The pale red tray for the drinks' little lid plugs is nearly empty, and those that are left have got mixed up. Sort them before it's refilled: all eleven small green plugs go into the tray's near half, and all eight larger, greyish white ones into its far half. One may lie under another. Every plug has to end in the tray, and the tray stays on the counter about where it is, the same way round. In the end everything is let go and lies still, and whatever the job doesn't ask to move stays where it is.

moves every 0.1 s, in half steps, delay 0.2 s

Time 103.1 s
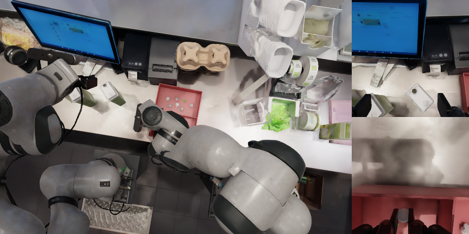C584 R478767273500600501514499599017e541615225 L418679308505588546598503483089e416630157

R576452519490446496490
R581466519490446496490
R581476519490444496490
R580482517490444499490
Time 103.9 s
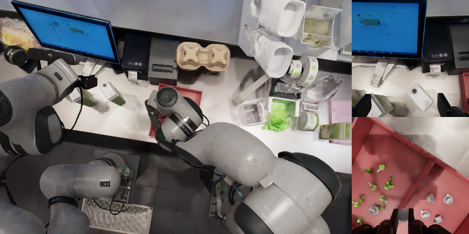C584 R496756285503600499463502593017e551610221 L418679308505588546598503483089e416630157

R577514520491444497490
R574522520491444497490
R563540515491442497490
R551552510491446497490
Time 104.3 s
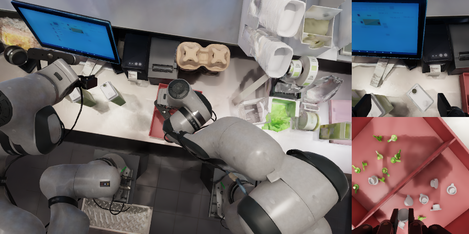C584 R506757290505600498440505580017e553610222 L418679308505588546598503483089e416630157

R534550505493458499490
R517550502496470502490
R507546501497480503490
R504540501497484503490
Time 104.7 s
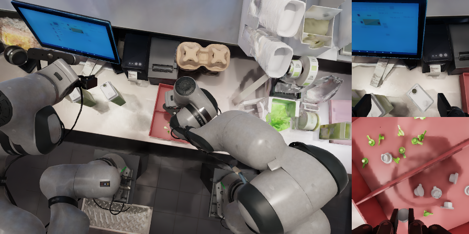C584 R513762292508600496424509564017e554612226 L418679308505588546598503483089e416630157

R504536501497488503490
R504530501497490503490
R504528504499490501490
R503526506499490501490
